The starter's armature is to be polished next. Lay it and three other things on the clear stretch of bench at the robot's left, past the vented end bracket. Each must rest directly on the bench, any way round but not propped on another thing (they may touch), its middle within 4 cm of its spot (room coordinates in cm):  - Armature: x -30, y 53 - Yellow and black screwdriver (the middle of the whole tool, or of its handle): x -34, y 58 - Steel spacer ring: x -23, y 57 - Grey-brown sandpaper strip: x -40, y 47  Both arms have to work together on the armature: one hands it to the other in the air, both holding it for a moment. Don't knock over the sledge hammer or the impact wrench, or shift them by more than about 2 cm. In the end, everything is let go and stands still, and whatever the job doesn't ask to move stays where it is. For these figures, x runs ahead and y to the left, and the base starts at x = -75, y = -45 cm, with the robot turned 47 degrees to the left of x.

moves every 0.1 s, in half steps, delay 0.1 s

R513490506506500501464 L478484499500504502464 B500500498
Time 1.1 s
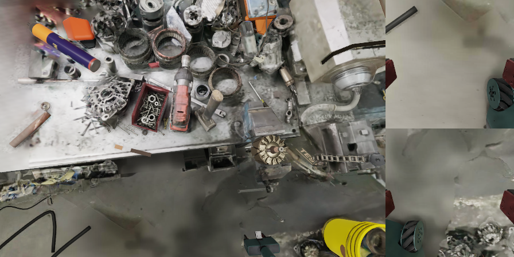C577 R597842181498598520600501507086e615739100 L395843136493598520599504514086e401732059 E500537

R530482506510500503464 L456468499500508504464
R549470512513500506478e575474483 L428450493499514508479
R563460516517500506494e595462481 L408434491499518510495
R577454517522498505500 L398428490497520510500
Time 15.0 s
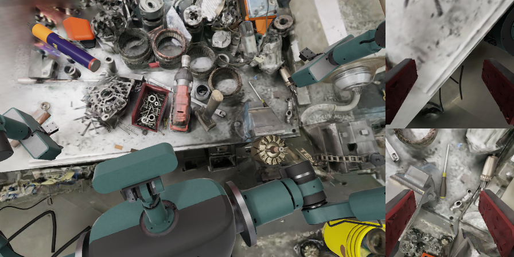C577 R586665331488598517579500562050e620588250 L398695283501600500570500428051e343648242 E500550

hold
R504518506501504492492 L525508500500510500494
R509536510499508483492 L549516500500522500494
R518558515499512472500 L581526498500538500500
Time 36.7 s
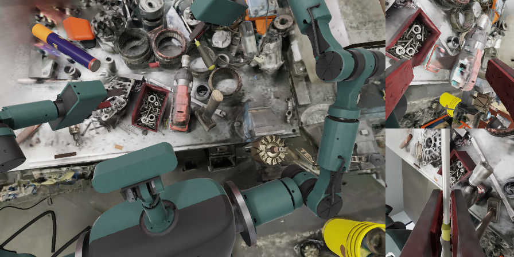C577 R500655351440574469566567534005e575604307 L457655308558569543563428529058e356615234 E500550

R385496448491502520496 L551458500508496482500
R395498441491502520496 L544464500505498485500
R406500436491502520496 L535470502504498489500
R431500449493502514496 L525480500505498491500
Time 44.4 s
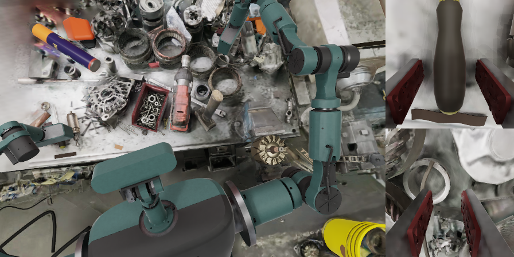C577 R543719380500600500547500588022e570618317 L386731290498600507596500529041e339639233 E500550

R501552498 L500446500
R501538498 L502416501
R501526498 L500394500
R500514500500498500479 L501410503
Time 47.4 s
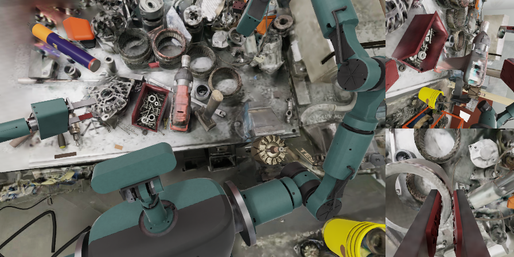C577 R543663368475597503535507594008e587596298 L435677307581538544533408519082e328655222 E500550

R413448451509478552492 L555470517511494463500
R395472443509480548492 L554470516510496463500
R385488441507482542492 L553472518512496464500
R380496438507482541492 L555472519512496464500
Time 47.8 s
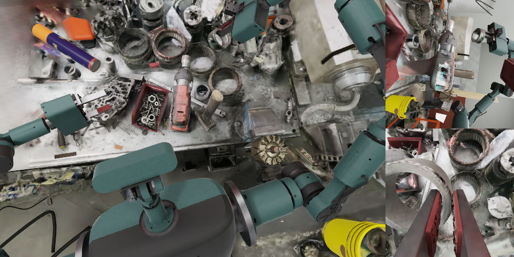C577 R521656356442581502517510598008e600593292 L448670312586510549506401510082e331667228 E500550

R379496440507482542492 L555472519510496463500
R382496438507480542492 L556472515508496463500
R382496438507482542492 L554472514510496463500
R385498440505482540492 L546476514508496469500
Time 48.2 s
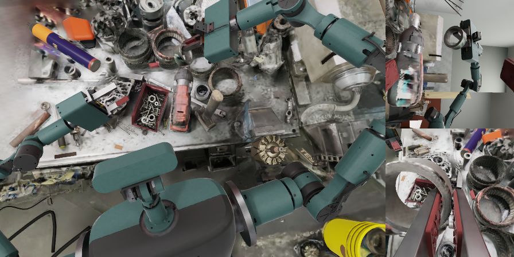C577 R494655343419558496499505600008e605598297 L459663316584482552478402501082e340686235 E500550

R390494444506484538492 L540482512507498473500
R417498457503488528492 L529486508506498481500
R444502472500492519492 L521492505503498486500
R473500487501496509492 L509496503502500494500
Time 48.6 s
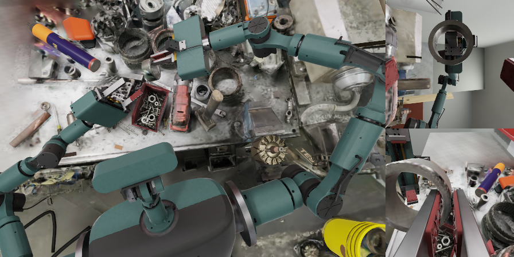C577 R476654333408539489489500599008e606606307 L466659318579467552463407496082e351702238 E500550

R495502496
hold
hold
hold
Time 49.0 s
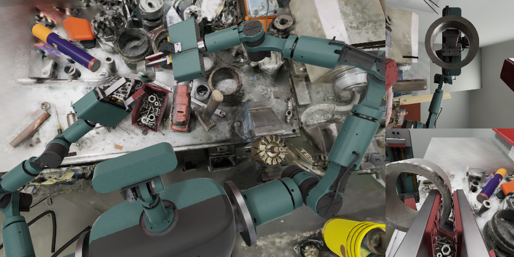C577 R475654333408538489488500599008e605608309 L466659318579467552463407496082e354703240 E500550

L511492517499500502500
L520486534498500506500
L529482533
L533482528499502504500
L533486522
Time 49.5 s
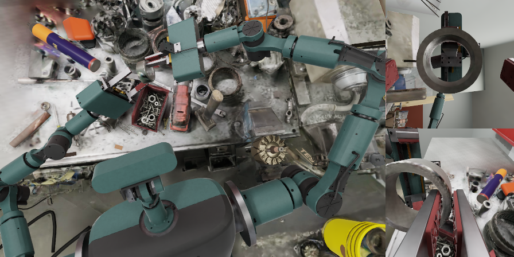C577 R475654333408538489488500599008e605608309 L471657325580470552467406497082e356697245 E500550

L530486519
L516492510500500500460
L504496501500500500460
L501500498500500500460
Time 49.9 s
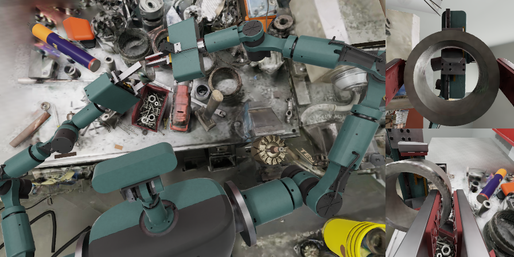C577 R475654333408538489488499599008e605608309 L475655327580470552467406497062e359693249 E500550

L500500500500500500460
L500500500500500500460
L500500500500500500460
hold
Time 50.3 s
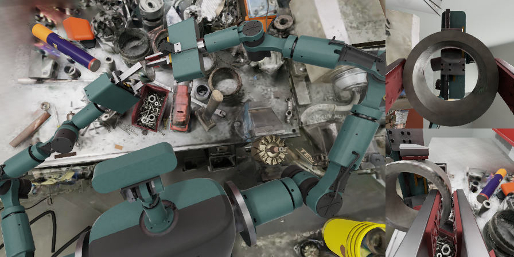C577 R475654333408538489488499599008e605608309 L475655327580470552467406497061e359693249 E500550

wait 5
R500500500500500500517
R500500500500500500517
R500498500500500500509
hold
hold
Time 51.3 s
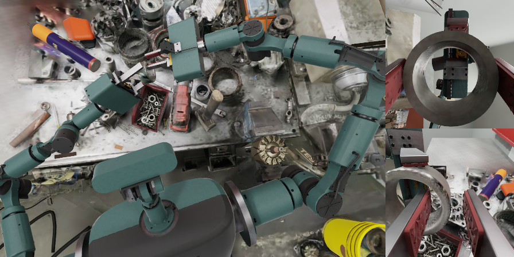C577 R475654333408538489488499599024e606608309 L475656327580470552467406498061e359693249 E500550

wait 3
R525490502
R549482506
R576470513498508495500 L472502497503502510490
R592466517498516489500 L443504493506504519490
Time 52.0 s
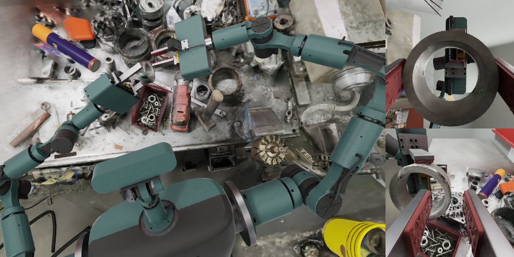C577 R484650334409539490490501599024e611604302 L473656326582473551470405497061e356693247 E500550

R586472519499528478500 L410510492508508532490
R576484520496538469500 L388520489510512546490
R572484518497540465500 L390528494512512551490
R572482518497542465500 L404532497514512553490
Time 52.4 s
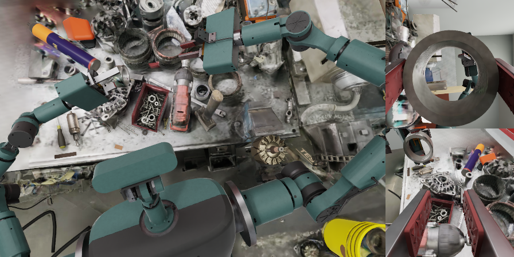C577 R502646338419558511517505598024e614593283 L451660325590497543501400491061e348691241 E500550

R568484519496540467500 L422538499513512553490
R564486518496536467500 L435542503513514553490
R549490512498526476500 L441544505513514555490
R533492507500518483500 L441544505513512555490
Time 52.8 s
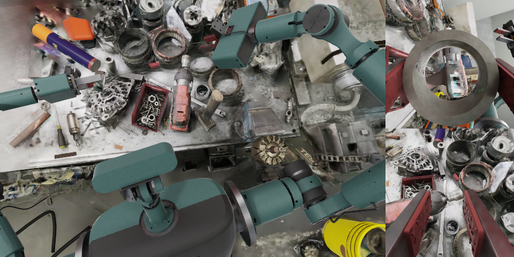C577 R515643342439574528543501590024e605584265 L436671325589531534539410479061e343680241 E500551

R516496503501510492500 L441544505513514553490
L441544505513514553490
L441546505513512555490
L441544505513514555490
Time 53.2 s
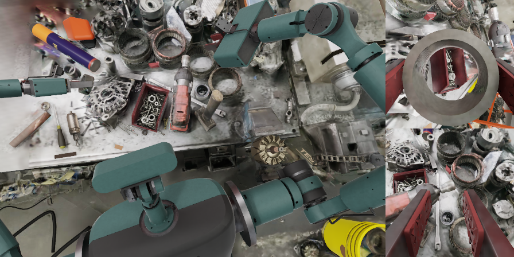C577 R517643342444577531547500588024e602582261 L423681326572562530569437465061e343668244 E500551

L440542507513514553490
L440544507513512553490
L440546507513512553490
L440548507513514555490
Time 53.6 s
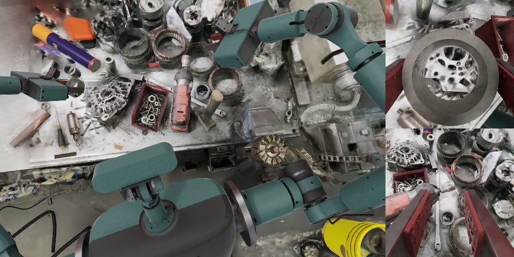C577 R517643342444577531547500588024e602582261 L410691327545583532584472453061e345660245 E500551

L446570505512512546490
L453590503509508535490
L466598499504504520490
L479596499502502507490
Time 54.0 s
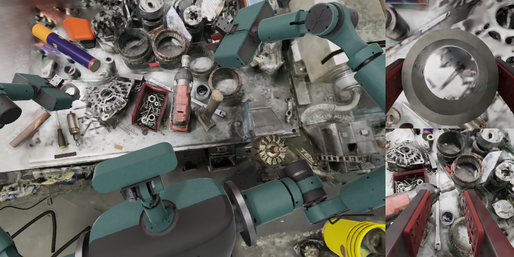C577 R517643342444577531547500588024e602582261 L401709328524591535584499446061e344661244 E500551

L485592499
L488586498
L492560497
L497538497
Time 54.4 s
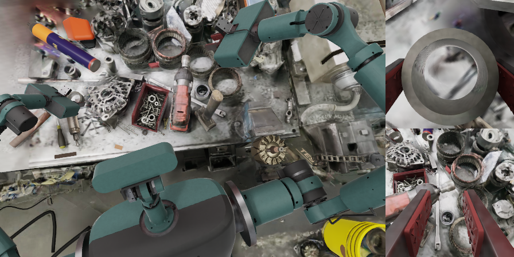C577 R517643342444577531547500588024e602582261 L398726328523591535584499446061e342669242 E500551

L498526499
L498522499
L500510500
hold
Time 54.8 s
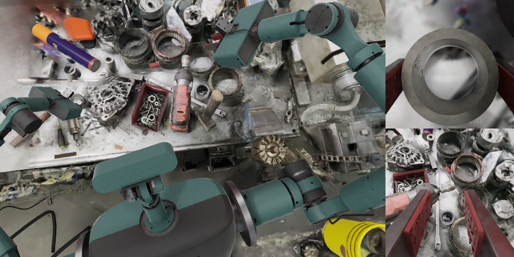C577 R517643342444577531547500588024e602582261 L398730328523590536584500446061e342671242 E500551

L501502498500500500515
L501502498500500500515
L500500500500500500511
hold
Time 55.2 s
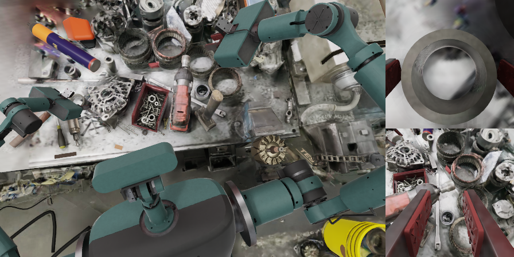C577 R517643342444577531547500588024e602582261 L398730328524590536584500445076e341670242 E500551

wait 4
L500474500
L498446499
L500416500
L500394500
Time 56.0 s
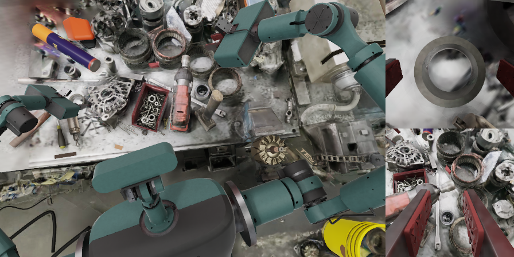C577 R517643342444577531547500588024e602582261 L398720328523591535584500446076e342666242 E500551

L499410502
L501432503
L502466501
L500492500
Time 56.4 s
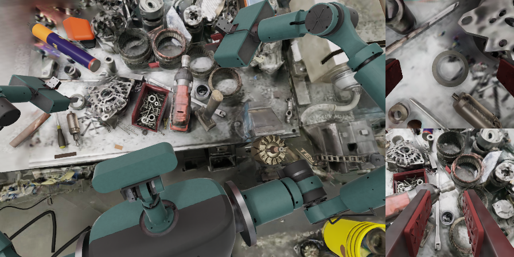C577 R517643342444577531547500588024e602582261 L398704328523590536584500446076e342658243 E500551

hold
hold
hold
hold
